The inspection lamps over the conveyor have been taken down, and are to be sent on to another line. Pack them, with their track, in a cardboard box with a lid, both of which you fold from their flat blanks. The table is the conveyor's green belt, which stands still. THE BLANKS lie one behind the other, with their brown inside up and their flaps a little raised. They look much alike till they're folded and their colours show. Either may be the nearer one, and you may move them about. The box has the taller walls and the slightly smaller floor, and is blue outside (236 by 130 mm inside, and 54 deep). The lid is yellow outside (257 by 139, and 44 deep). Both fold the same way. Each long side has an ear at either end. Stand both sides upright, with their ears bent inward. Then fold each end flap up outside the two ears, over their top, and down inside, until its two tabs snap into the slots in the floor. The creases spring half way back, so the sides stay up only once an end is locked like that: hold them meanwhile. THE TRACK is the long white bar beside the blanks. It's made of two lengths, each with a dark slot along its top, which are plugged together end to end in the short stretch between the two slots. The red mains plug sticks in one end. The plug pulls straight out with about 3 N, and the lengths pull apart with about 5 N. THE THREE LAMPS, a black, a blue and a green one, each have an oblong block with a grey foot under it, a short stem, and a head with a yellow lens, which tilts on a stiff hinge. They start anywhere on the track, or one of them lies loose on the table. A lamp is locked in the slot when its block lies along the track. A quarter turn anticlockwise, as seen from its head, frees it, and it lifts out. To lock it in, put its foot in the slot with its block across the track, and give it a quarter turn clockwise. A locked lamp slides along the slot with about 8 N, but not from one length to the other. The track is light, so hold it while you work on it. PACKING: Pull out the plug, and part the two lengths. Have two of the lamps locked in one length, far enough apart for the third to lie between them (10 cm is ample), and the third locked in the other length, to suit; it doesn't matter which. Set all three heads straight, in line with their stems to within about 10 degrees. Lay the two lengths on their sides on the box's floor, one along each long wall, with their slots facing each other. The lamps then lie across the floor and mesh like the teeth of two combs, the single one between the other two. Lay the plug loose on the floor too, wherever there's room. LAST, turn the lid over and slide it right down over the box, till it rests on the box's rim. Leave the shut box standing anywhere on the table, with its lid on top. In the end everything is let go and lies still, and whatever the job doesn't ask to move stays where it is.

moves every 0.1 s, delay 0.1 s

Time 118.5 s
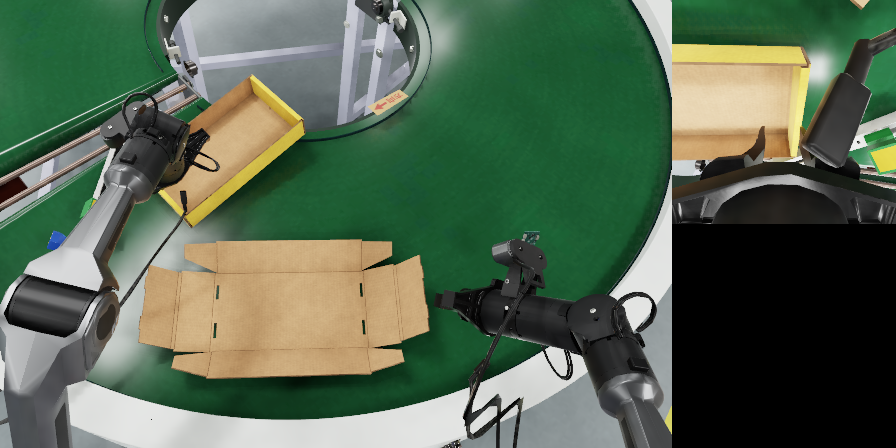C561 R549681318444571541420440495030 L439695374480593531431509428030

R499508498496498501500 L497493491
R499508498496498500500 L497492492
R499508498496498500500 L497492492
R499508499496499501500 L497492492
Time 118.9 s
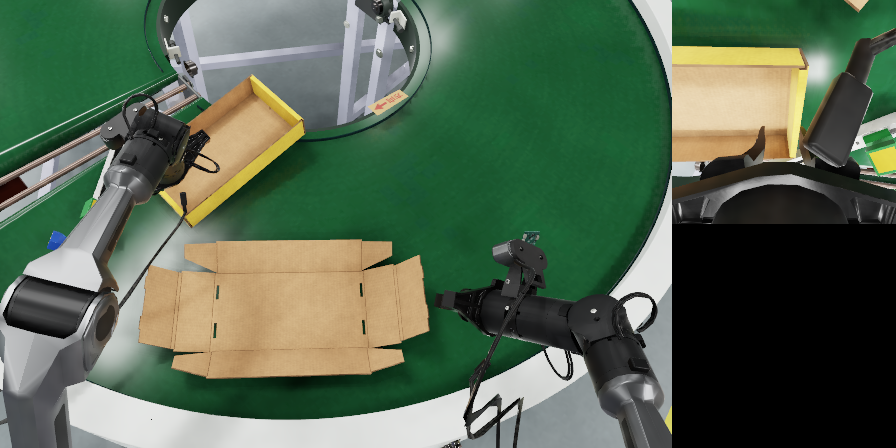C561 R549681318444572541420440495030 L439695374480593531431509428030

R499508499496499501500 L497492492
R499508499496499501500 L496493493
R499508499496499501500 L496493493
R499508499496499501500 L497494493
